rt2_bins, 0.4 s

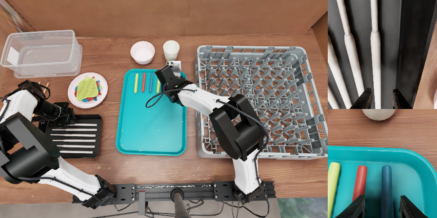R 475 -12 44, 65 -4 -76, -4 -100 2, 32. L 291 423 49, -1 -18 -98, 100 -5 0, 21. Camera 70 35 793, 33 0 -94, -2 -100 -1

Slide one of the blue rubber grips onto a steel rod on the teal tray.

0 129 128 127 128 128 128 170 128 128 127 128 128 128 200
